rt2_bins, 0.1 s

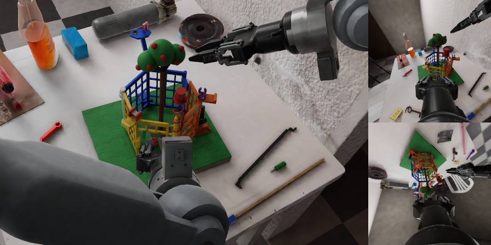R 518 -74 341, 52 64 -56, -67 72 19, 32. L 444 38 209, 80 -15 -59, -25 -97 -8, 17. Camera 66 184 845, 51 -28 -81, -38 -92 8

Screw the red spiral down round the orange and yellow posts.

0 125 127 130 121 139 122 173 128 128 128 128 128 128 212
